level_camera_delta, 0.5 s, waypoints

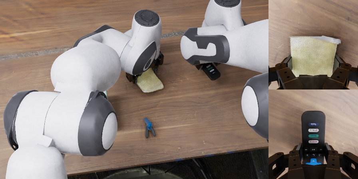R 243 1062 627, 0 100 0, -84 0 -54, 38. L 36 1118 608, 0 100 0, 85 0 53, 72. Camera 1133, 0 90 44, 100 0 0

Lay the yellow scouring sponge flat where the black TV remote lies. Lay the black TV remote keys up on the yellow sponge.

R500500500500500500462 L480399489505515491513
